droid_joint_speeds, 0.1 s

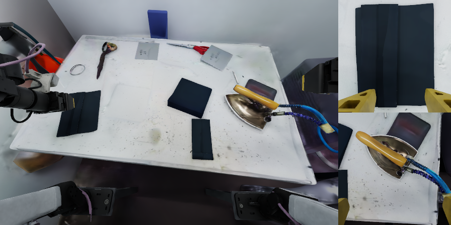R joints -13 77 97 -84 -5 -10, 273 -355 299, 44 -1 -90, -2 -100 1, 94. L joints 22 82 60 -45 5 10, 307 416 122, 39 7 -92, 18 -98 0, 49. Camera 63 12 552, 46 2 -89, 2 -100 -1

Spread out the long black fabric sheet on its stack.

[0.00, 0.00, 0.00, 0.00, 0.00, 0.00, 0.00, 0.03, 0.38, -0.09, 0.49, 0.04, 0.10, 0.55]
